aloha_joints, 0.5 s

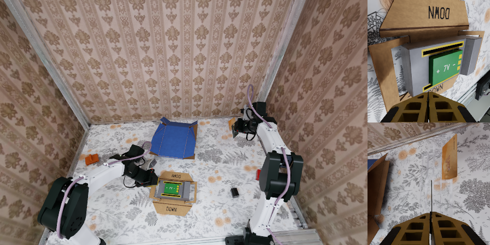R joints -12 110 95 -39 -19 5, 499 -357 186, 61 20 -77, -8 -95 -31, 1. L joints -24 99 61 -41 35 -18, 264 86 84, -9 -59 -80, -13 -79 60, 0. Camera -89 -35 896, 67 -4 -74, -7 -100 -1
[-0.415, 1.720, 1.060, -0.712, 0.613, -0.315, 0.00, -0.210, 1.926, 1.667, -0.681, -0.336, 0.084, 0.01]

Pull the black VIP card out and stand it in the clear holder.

[-0.412, 1.724, 1.067, -0.715, 0.671, -0.312, 0.00, -0.218, 1.992, 1.678, -0.646, -0.305, 0.085, 0.00]
